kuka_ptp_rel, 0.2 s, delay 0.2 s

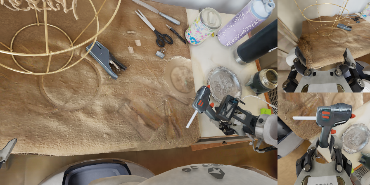R joints 57 -52 -119 -134 -10 10 -16, 279 -295 68, 41 34 -85, 80 -58 15, 33. L joints 155 -83 -120 -130 68 -36 4, 251 339 154, 92 -28 -27, -29 -96 1, 126. Camera 148 188 719, 30 -32 -90, -10 -95 30

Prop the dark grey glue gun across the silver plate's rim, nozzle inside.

R: PTP_REL {A1 -0.25, A2 0.97, A3 -4.13, A4 3.41, A5 -3.55, A6 -1.28, A7 -4.02}
R: GRIP(0.0)
